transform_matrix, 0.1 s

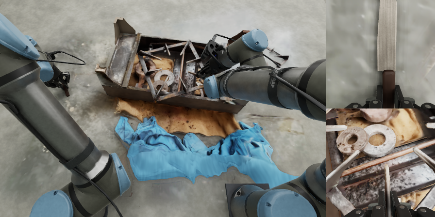R 556 -154 139, 22 45 -87, 90 -44 0, 11. L 574 554 14, 0 0 -100, 46 -89 0, 18. Camera 56 7 838, 42 1 -91, 0 -100 -1
right matrix: 0.382 0.898 0.220 0.556 0.777 -0.441 0.450 -0.154 0.500 -0.001 -0.866 0.139; gripper: 0.011
left matrix: 0.890 0.456 -0.001 0.574 0.456 -0.890 -0.002 0.554 -0.002 0.001 -1.000 0.014; gripper: 0.018

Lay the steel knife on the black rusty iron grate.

right gripper: 0.000
left matrix: 0.890 0.456 -0.002 0.574 0.456 -0.890 -0.002 0.553 -0.003 0.001 -1.000 0.022; gripper: 0.000
